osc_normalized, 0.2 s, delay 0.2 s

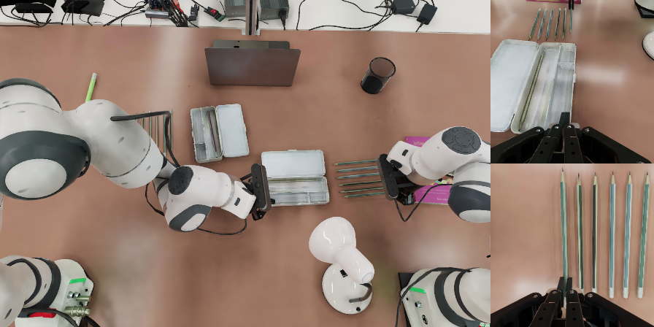R 298 -445 30, 1 1 -100, 99 13 1, 6. L 252 -66 40, 9 -66 -74, -99 -13 -1, 0. Camera -23 14 965, 39 0 -92, 3 -100 1

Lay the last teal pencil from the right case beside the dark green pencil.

[0.000, 0.001, -0.018, 0.000, 0.000, 0.000, 1.00, 0.000, 0.000, 0.000, 0.000, 0.000, 0.000, 0.99]
